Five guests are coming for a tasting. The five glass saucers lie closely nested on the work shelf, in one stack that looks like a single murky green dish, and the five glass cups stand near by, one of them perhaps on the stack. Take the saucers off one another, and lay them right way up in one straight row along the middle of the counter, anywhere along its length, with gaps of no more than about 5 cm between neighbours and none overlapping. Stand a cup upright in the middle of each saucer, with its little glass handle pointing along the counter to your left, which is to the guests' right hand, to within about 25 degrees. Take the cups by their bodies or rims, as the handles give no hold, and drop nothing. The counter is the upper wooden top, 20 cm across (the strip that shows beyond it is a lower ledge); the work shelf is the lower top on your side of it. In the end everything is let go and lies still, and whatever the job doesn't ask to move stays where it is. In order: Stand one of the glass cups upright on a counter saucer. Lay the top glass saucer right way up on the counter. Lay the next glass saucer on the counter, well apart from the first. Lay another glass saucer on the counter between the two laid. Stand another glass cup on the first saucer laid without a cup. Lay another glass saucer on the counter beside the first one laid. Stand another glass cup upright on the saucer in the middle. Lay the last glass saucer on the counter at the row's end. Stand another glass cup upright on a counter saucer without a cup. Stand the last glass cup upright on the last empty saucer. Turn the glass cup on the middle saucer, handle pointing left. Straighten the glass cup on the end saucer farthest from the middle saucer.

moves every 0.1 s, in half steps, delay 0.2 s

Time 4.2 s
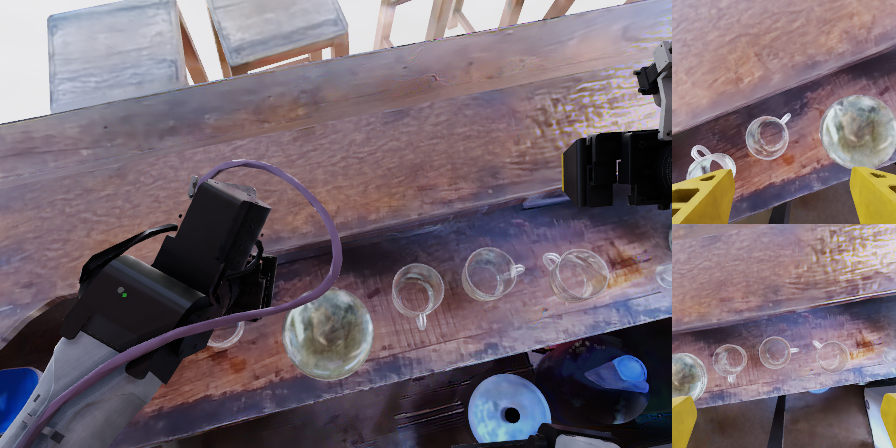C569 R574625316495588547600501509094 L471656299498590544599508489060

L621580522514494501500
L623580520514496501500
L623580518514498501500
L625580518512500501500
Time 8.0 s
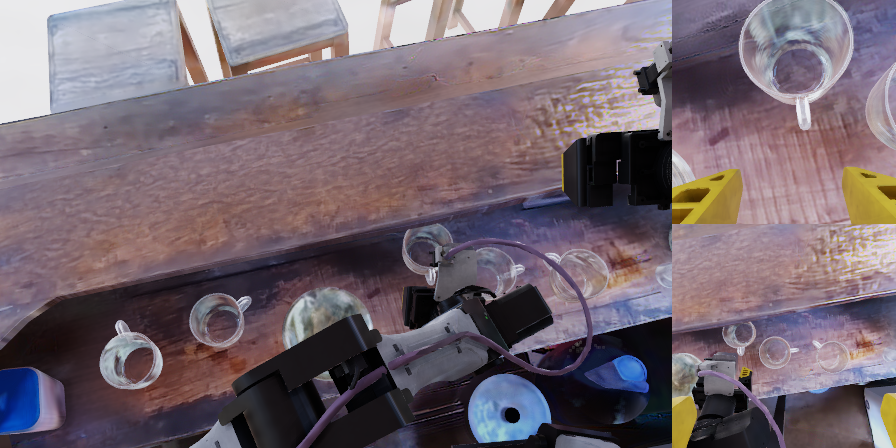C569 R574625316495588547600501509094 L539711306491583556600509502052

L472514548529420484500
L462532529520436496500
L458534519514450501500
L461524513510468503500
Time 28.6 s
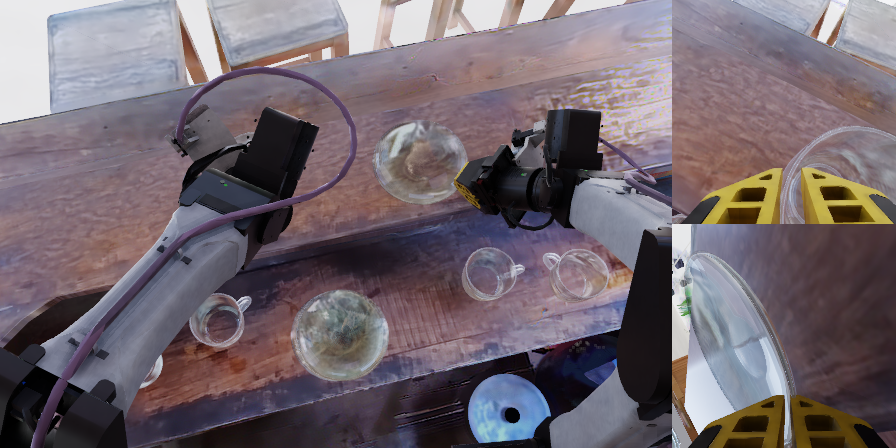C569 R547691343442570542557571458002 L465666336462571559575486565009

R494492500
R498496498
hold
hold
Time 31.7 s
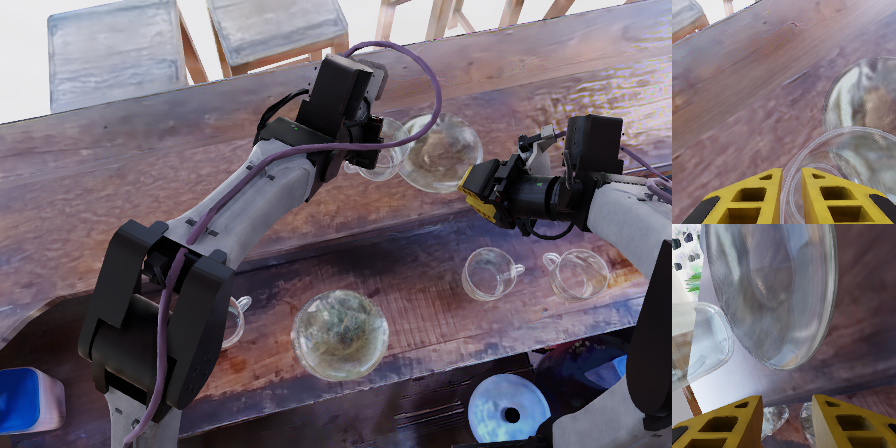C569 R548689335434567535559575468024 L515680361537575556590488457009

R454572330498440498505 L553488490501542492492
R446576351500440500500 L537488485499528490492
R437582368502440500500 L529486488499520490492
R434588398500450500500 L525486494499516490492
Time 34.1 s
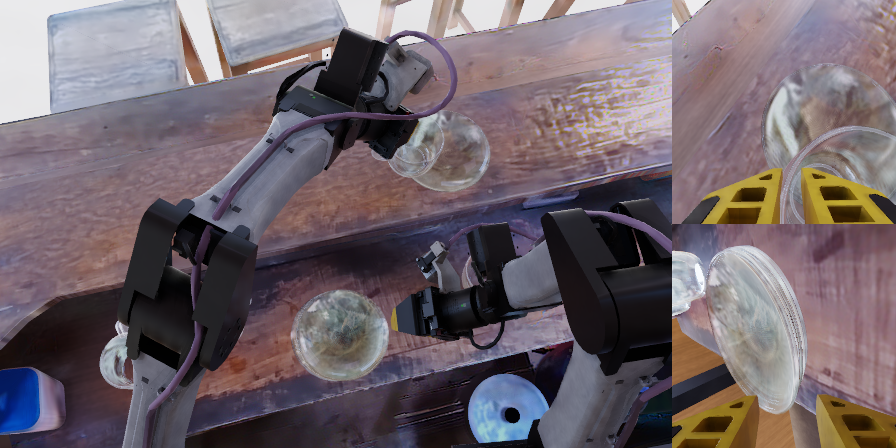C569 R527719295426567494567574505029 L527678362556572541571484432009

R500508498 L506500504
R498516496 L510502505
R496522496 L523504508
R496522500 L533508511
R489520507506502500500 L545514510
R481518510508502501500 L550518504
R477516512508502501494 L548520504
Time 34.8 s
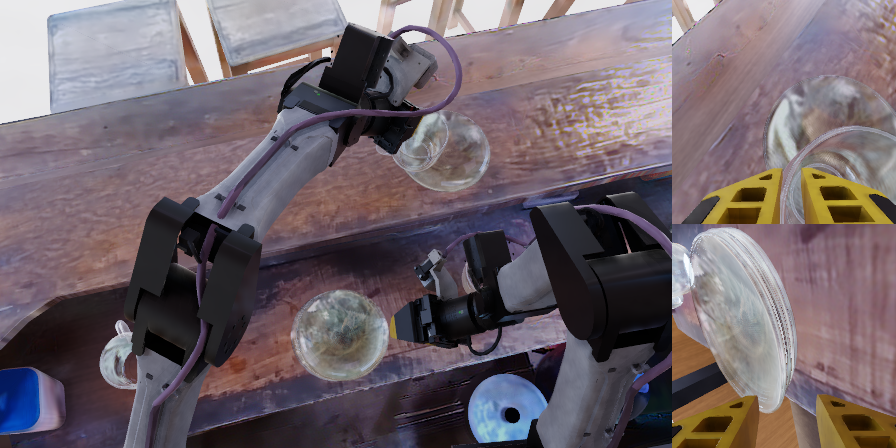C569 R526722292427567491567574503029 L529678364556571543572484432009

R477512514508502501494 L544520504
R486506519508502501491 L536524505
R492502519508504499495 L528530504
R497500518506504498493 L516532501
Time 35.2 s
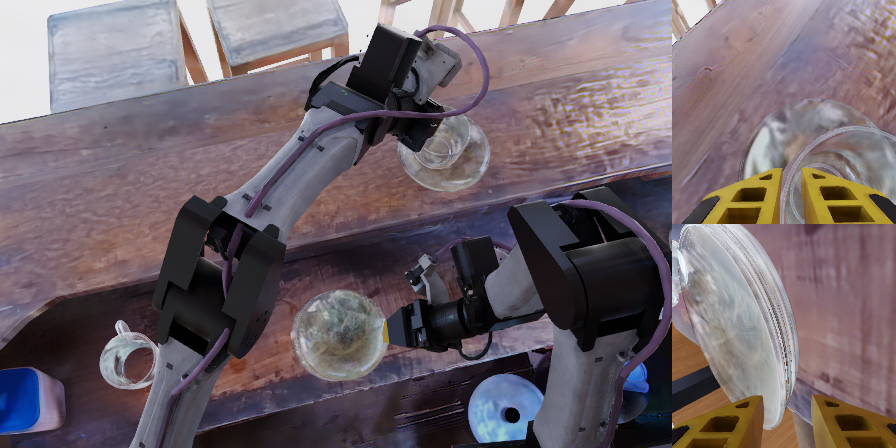C569 R523725291426567491567574504023 L538679366557570543571485431009

R499500516506502498495 L508532499
R499500514506502498482 L504524498
R499500514506502498484 L504516496
R501502512506500498500 L504510496
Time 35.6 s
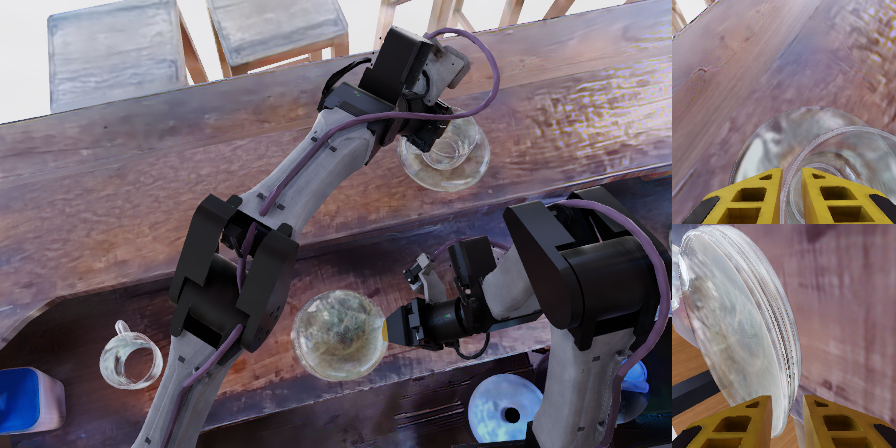C569 R522725292426567492567574504015 L540682367557571543571484431009

R503504510506500497500 L502508496
R503504508506500497500 L502508496
R503502508506500497500 L502508496
R503502508 L502508494
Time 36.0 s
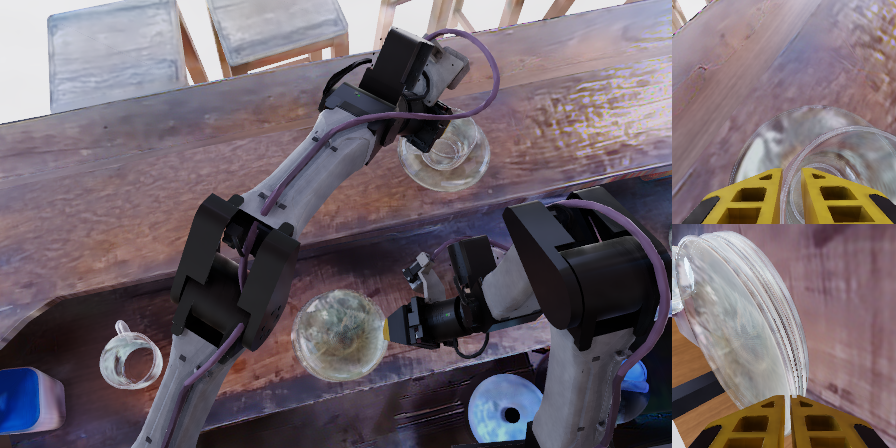C569 R522725292425566492566575503002 L540683367556571542571484432009

R503502506 L502510494
R504502504 L502508496
R504502504 L500506498
R504502504
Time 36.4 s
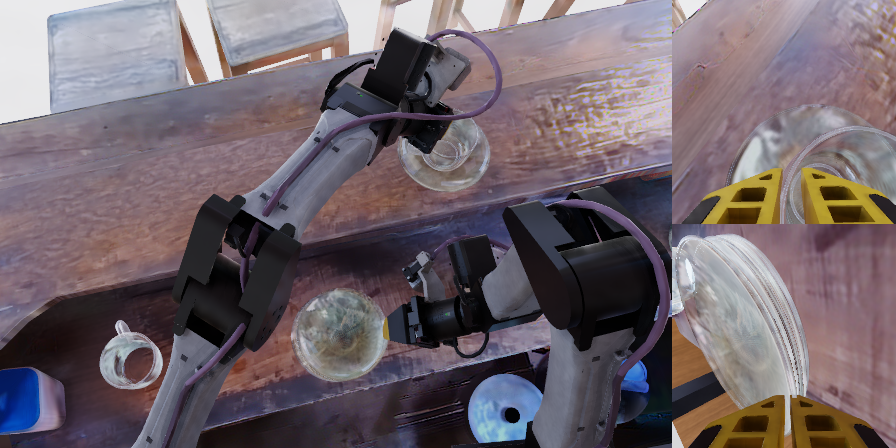C569 R522724292425566493566575504002 L541683366556572542572484432009

R504504504
R504504502
R504504502
R504504500
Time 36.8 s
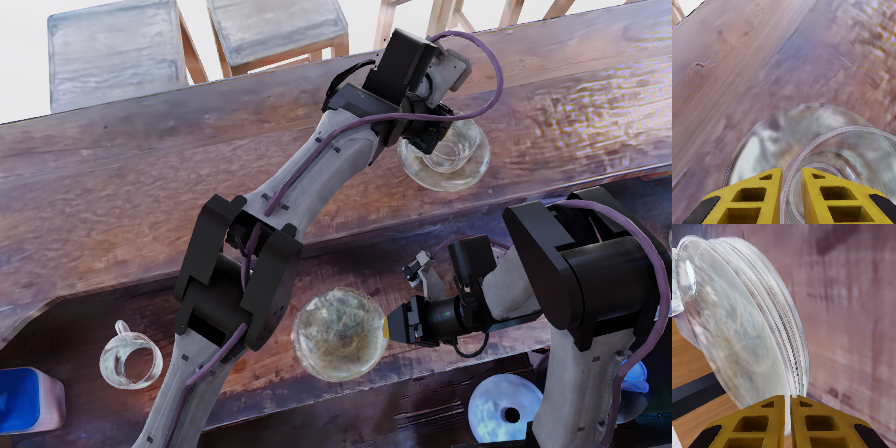C569 R522724293425566493566575505002 L541683366556572542572484432009

R504504500 L500508502
R504504500 L500516504
R504504500 L502514504
R504504500 L500514504
R504504500 L500514504502500500526
R504504500 L500514502502502500526
R504504500 L498512500502502500520
R504504500 L492512495
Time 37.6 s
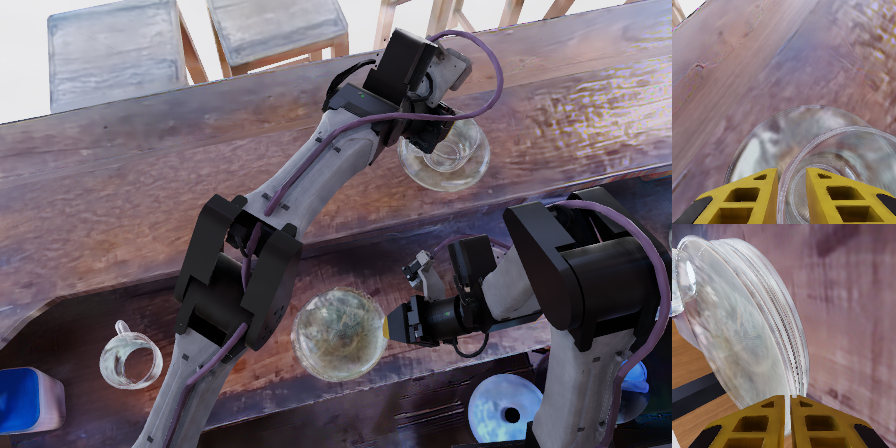C569 R522724293425566494566575505002 L541683367556571542572484432024

R504504500 L483502487
R504504500 L474488478
R498494506504500498498 L464466473498500502506
R491484513508500501498 L459444467500502502506
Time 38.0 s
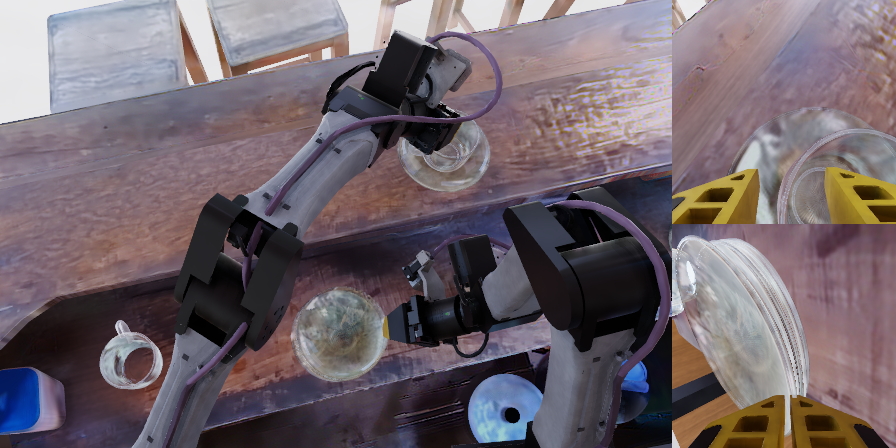C569 R522724293425566494566575505002 L541684367556571543572484432034

R491470511506500500498 L462438471
R489460507 L464436479
R488456499496500506498 L450438476502500500500
R485454485489500511498 L433444466500498504500
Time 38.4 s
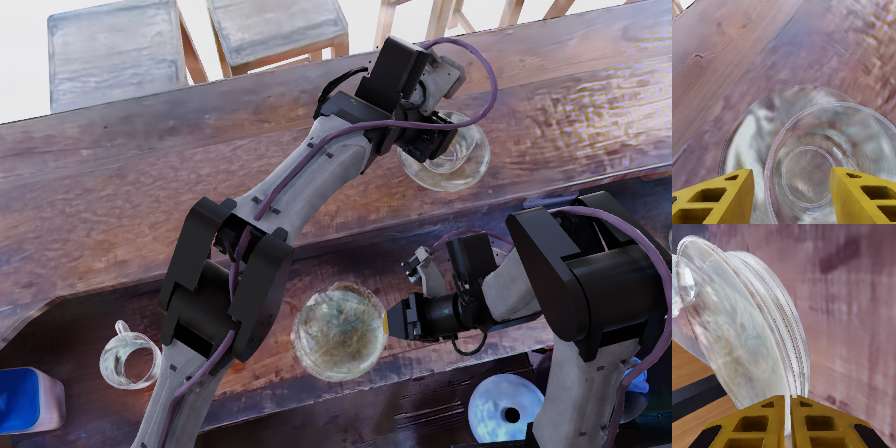C569 R522723296428570498569572510002 L538681363555572541572484432039

R476438474485498517498 L402442452498494506500
R468420471484498519498 L380432444497490508500
R450394468482502521498 L359428436497488510500
R437376463482504523498 L347430431497486512500
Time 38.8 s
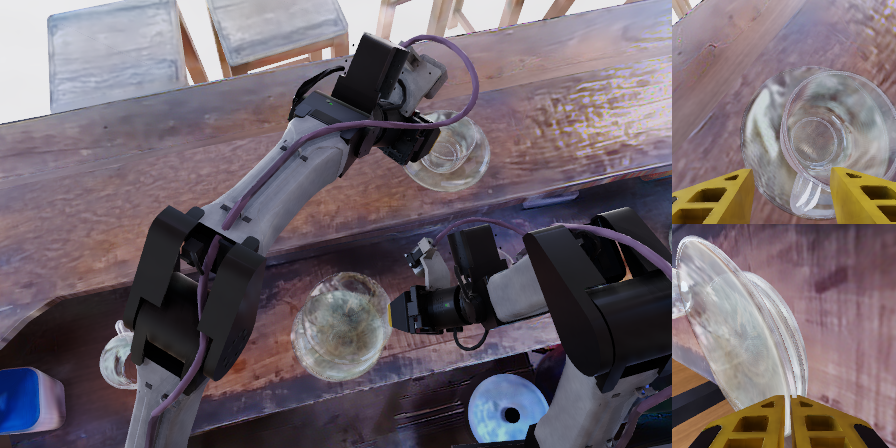C569 R524720298433574502573567512002 L531677359554573542573484434039

R420368451478510522498 L340442425497484514500
R408368444474514520498 L338456419493484515500
R398376446470518518498 L338466415491484517500
R391384455469522515498 L339474411488486519500
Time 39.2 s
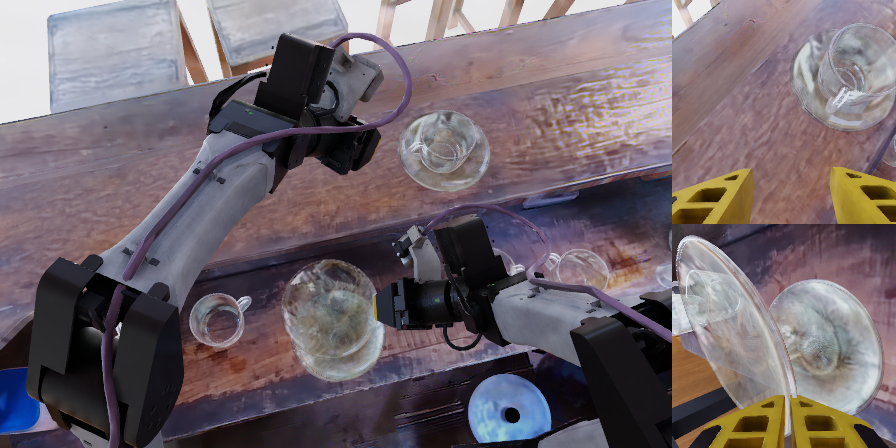C569 R515701297431572507572568515002 L506666349546576545580486442039

R381394484471524514498 L339482405486486519500
R373398510475526516498 L340488399484486519500
R365416535479526516498 L342494393485486517500
R359438551479526514498 L347496389483488517500
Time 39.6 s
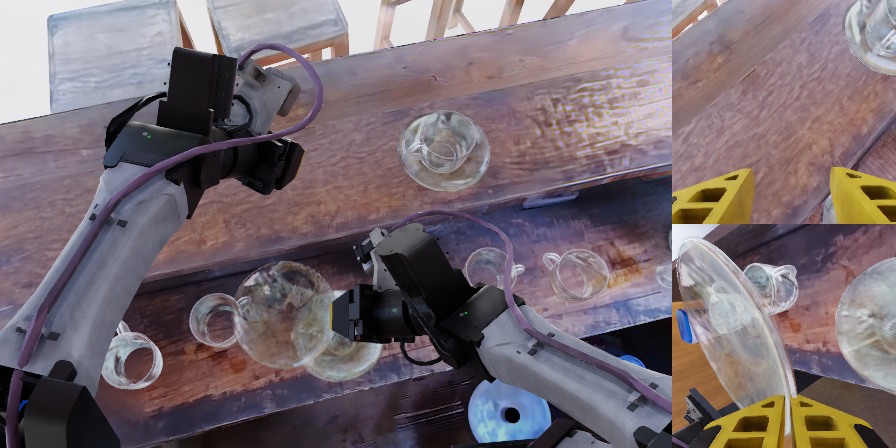C569 R499686291431571510572569507002 L480660339536580548587489452039

R355464558479524512498 L353500386481490514500
R350472564483522515498 L361502382481492512500
R346480564487520517498 L378512370479492510500
R342484563488518519498 L393518359477494510500
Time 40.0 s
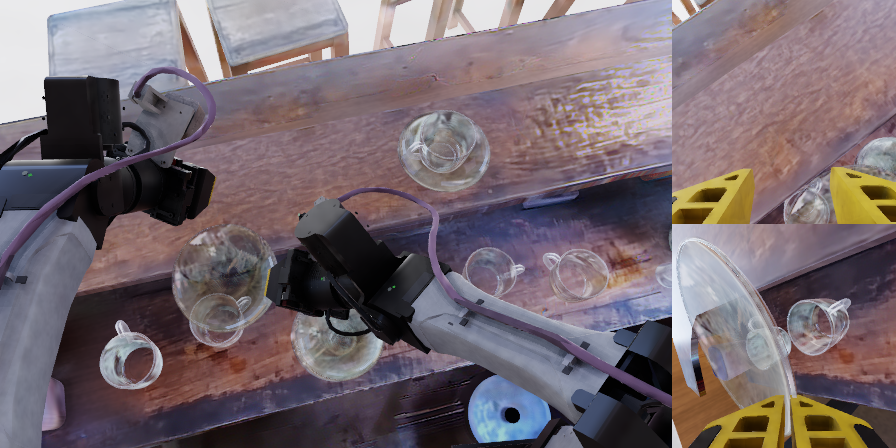C569 R479681301433572516572569494002 L453657327523585548593495465039

R338490563490516519498 L414528347477496508500
R338492561490516519498 L427534340477496506500
R351500554490514519498 L441544335478496504500
R368508543489512517498 L453546336480496504500
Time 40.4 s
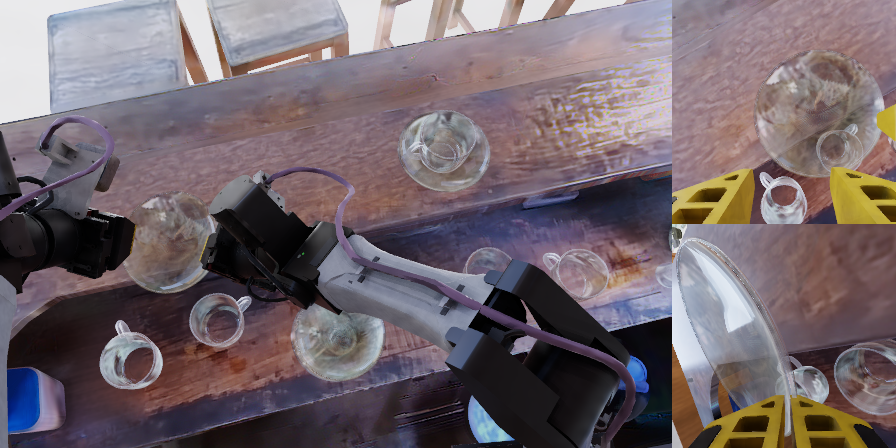C569 R457684313435572523571569486002 L432658309512589544597499476039

R397514528487508515498 L470542353482500503500
R416516517487504513498 L480538372484502501500
R442510503487500513498 L496528405488506499500
R454502494487496513498 L506526428488508495500
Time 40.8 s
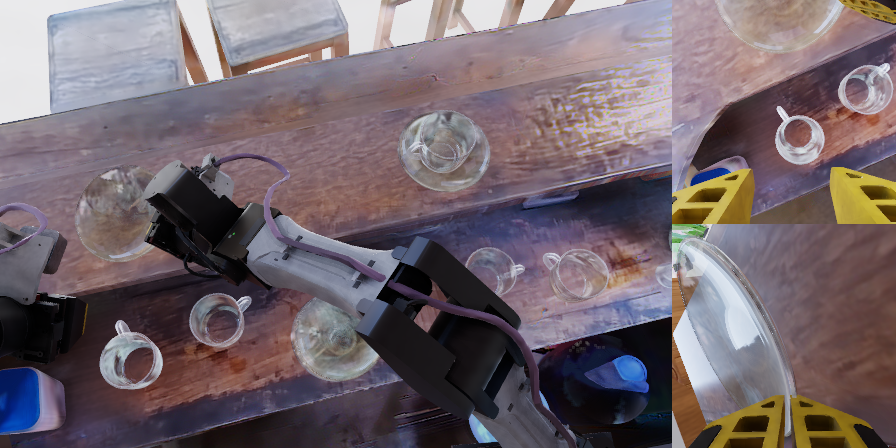C569 R440689322436571530568570480002 L420663286504593538599502486039

R463490487489494515498 L518518453493510493500
R465482485489492515498 L523514468495508494500
R465480485491492515498 L526512476495508492500
R465480485491492515498 L526510480497506492500
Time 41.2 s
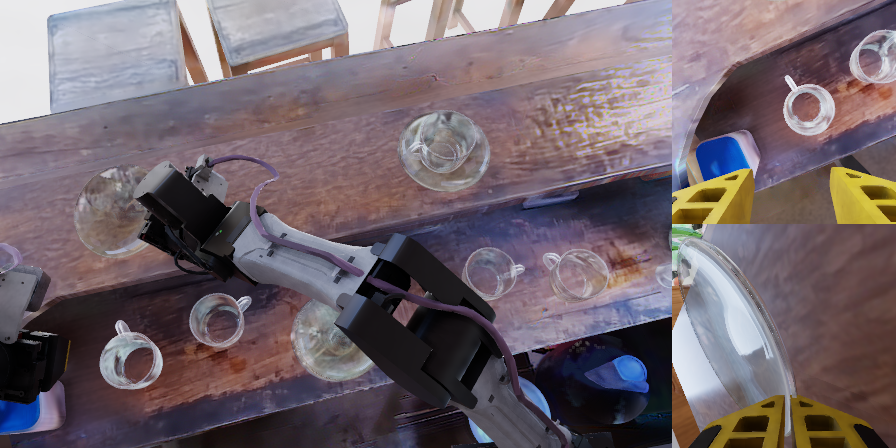C569 R438693324437572531568569478002 L416665278502594535599503486039

R465480485491492515498 L526510480497504492500
R465482483491492515498 L526510482497502492500
R469482481491492515498 L521508486497502492500
R475486482491490513498 L515504491498502494500
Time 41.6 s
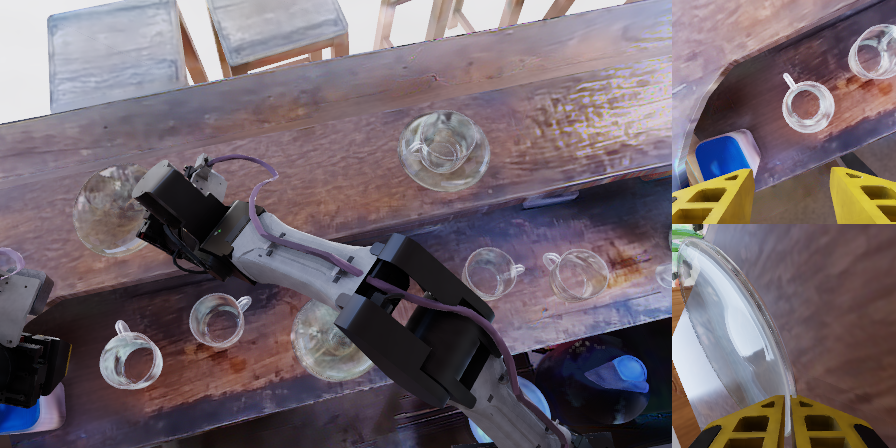C569 R437692325437571531568570477002 L417666277503594534599503484039

R481490486493492509498 L508502495
R487490493497494508498 L504502498
R492492497500496506498
R496496500
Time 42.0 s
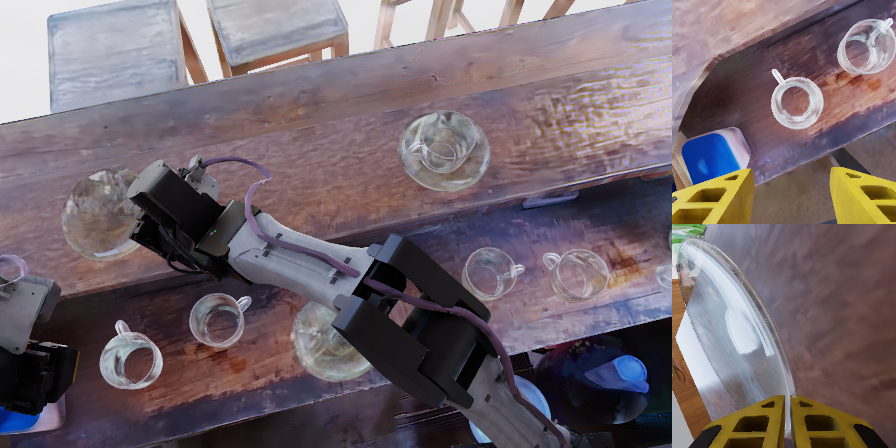C569 R434691323434570527566571476002 L419667276505594533598500483039

hold
hold
R504502502
R504502502
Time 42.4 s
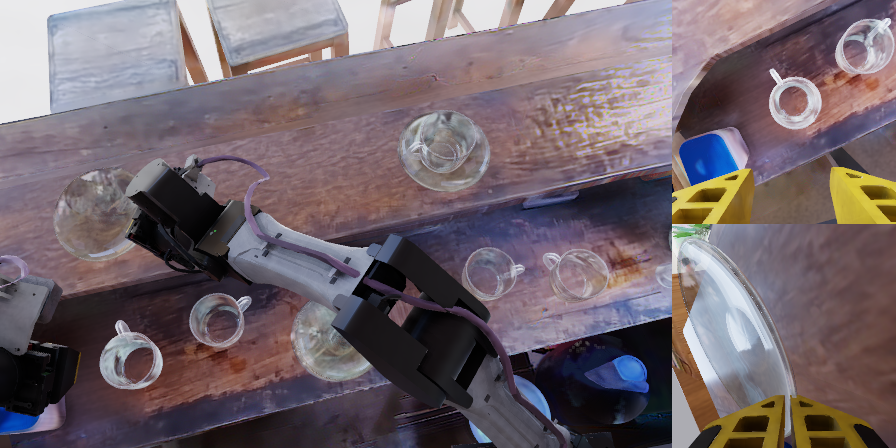C569 R433690322431568525564573477002 L420667275506594533598500483039

R504504502
R504504502
R504504502
R504504500
R504502500
R504502500
R504502500
R504502500
R504502500
R500508498496500500498
R498514496492500501498
R496522496488500501498
R494532496484500503498
R492532495486502503498
R492522499490502503498
R494508503494502502498
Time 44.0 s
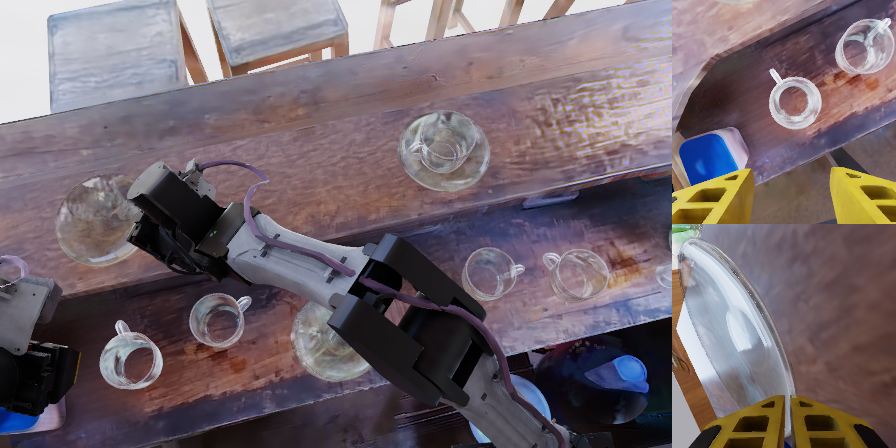C569 R432693321431569522564572475002 L420667275506594533598500483039

R496508504
R498506504496502500514
R498506504496502500514
R500506502496502500512
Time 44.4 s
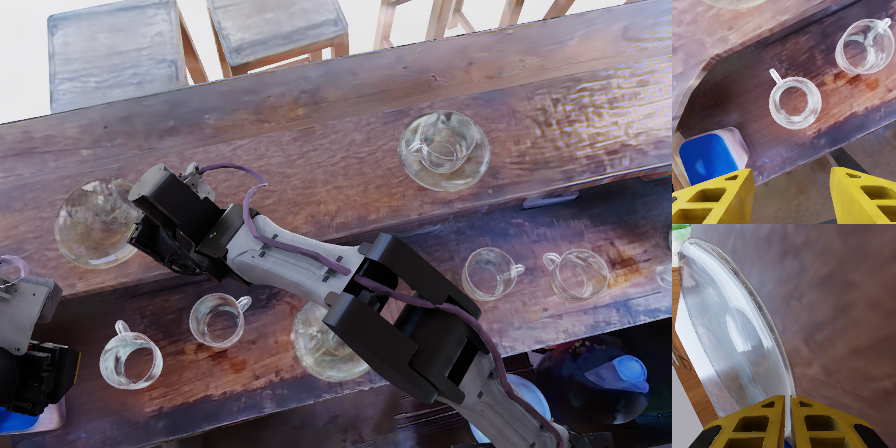C569 R432694321430568521563573474002 L420667275506594533598500483039

R504506502
R510504499494502498505
R514500497494502498505
R521492494496502496508
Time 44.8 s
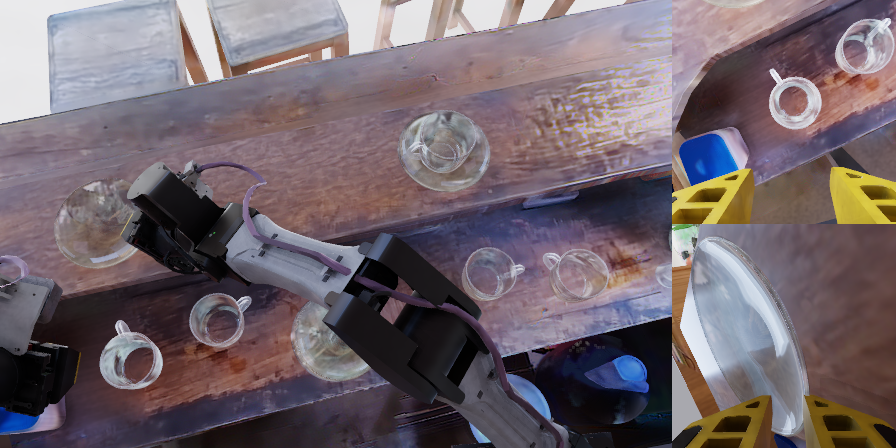C569 R431693321429567521562574474016 L420667275506594533598500483039

R527484490496502496506
R533480487 L504506502498506502500
R535468487 L510512503498514502500
R550452482500498500500 L519530508498530504500
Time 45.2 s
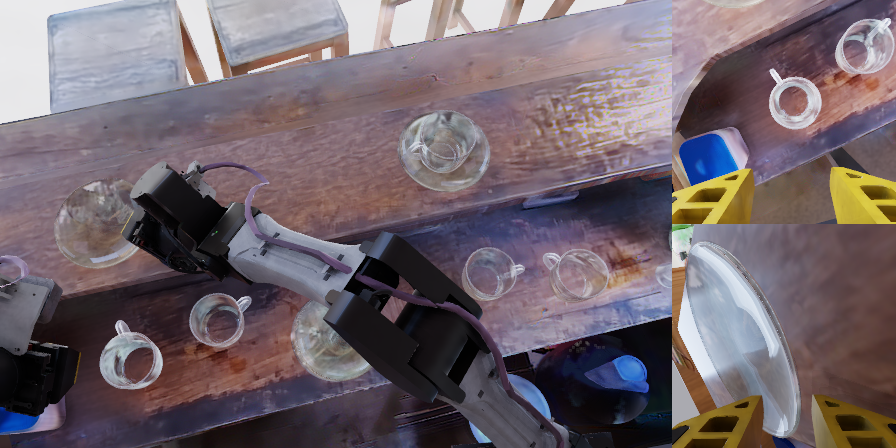C569 R432694321430568521563573473024 L420667275506594533598500483039

R566446475 L529542514497546508500
R597448462502490500500 L540560521497568512506
R614448453504486502500 L544570528499582516506
R631464446506482502500 L548582530500594520506
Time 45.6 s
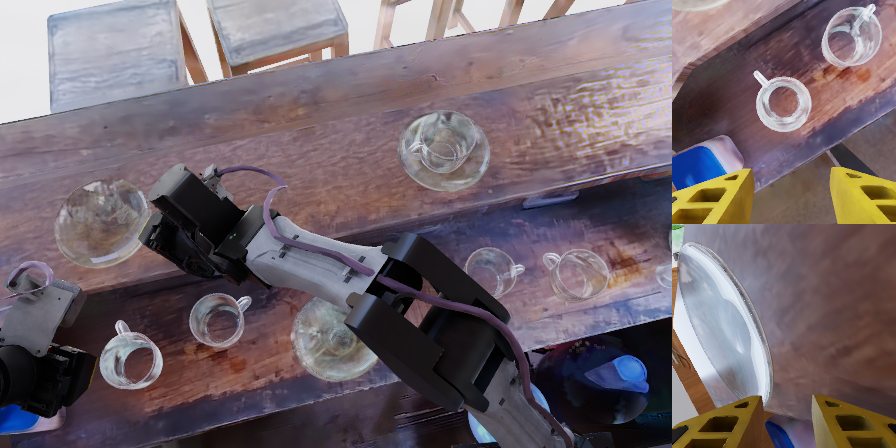C569 R440692318431570519564571471024 L424672276511595530595499468041

R639478441508478505500 L550588532502600522500
R641502439510474505500 L551588534508604525500
R641518439510472505500 L551586538510606525500
R639532441510470505505 L551584538514604523500
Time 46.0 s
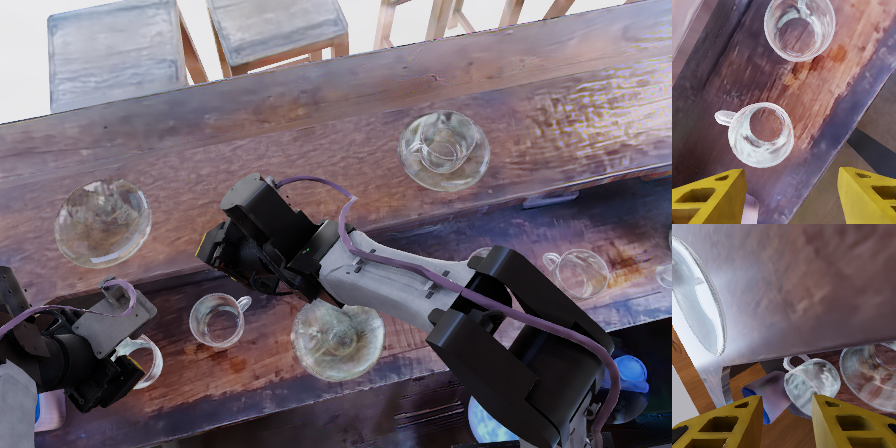C569 R463689310431570515566571475024 L435685279519596520569502428048

R637536443511470507505 L551582540516600521500
R637540441511468507500 L547576540519588518500
R635540439511466507500 L543570542519576516500
R633542443511464507500 L531558541517558511500
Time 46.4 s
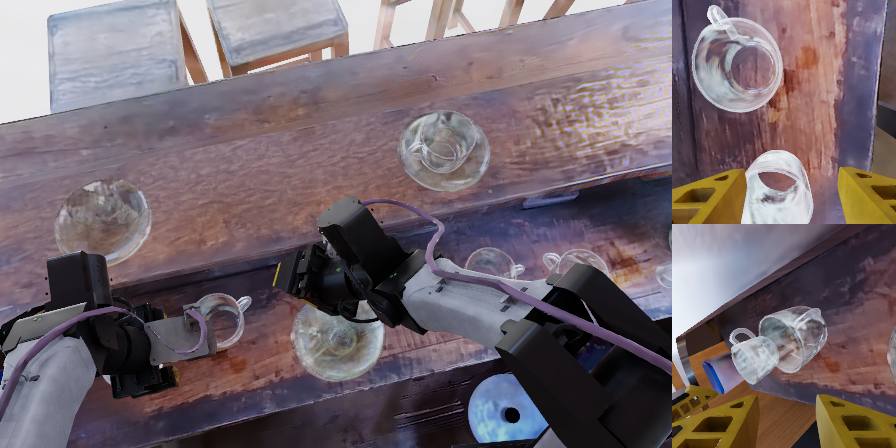C569 R488697302430571509569570481029 L446700281521597511522507403048

R633546445511464507500 L523550536515542509500
R626552452511462507500 L512536529513526507500
R618560453507462507500 L506526521509514507500
R590568453502462504500 L501516514506508504500
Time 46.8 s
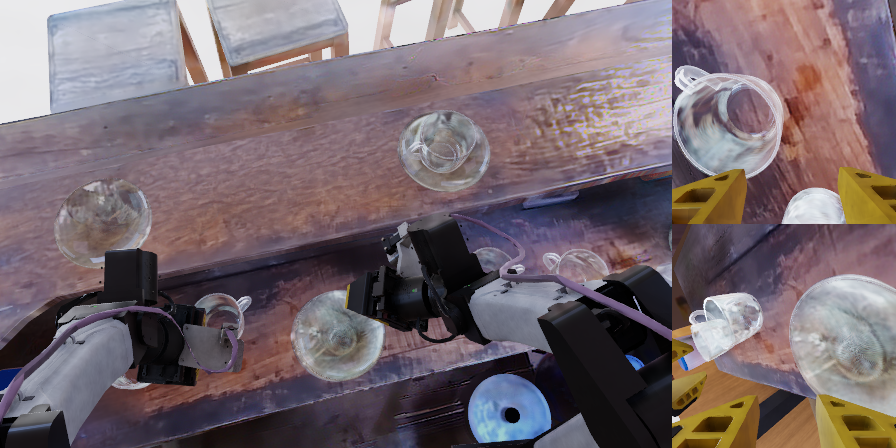C569 R512705299428570506569572490029 L453709285521597510492512401048

R564568451498464504500 L497510508504506504500
R525550462500468506500 L498508502
R502534472501474508500 L498508498
R488520471499482508500 L498506498
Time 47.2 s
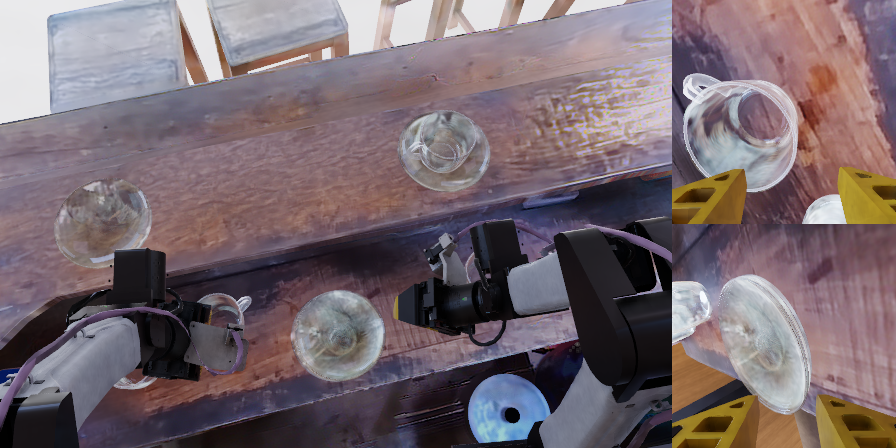C569 R527716298429570502570571497029 L453711287520597514489516402048

R484512473498490506500 L498506498
R484504475496492506500 L498506496
R488500473492494505500 L500504498
R493498467488496505500
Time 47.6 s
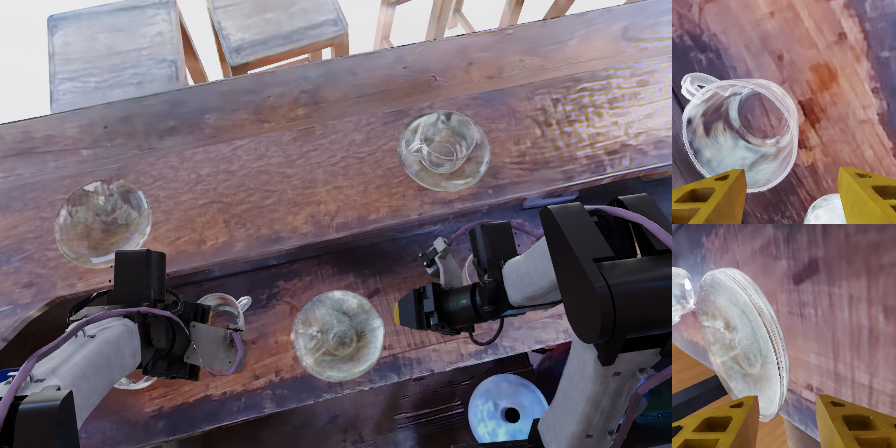C569 R528721298428570498569572506029 L453711287519597514488516402048

R495498467488496505500
R494496469488498503500
R494496469488498503500
R496498470488498503500
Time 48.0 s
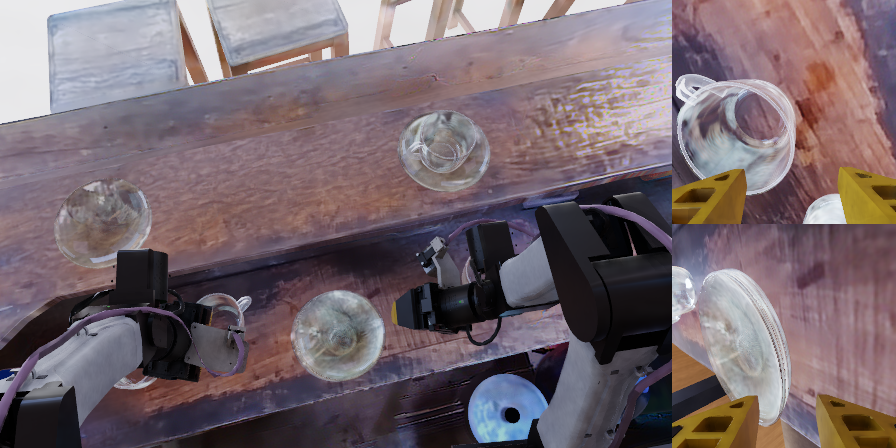C569 R527722298428569498569572508029 L453712287519597513487516402048

R498498472490498503500
R500500478492498501500
R501500488
R500500496
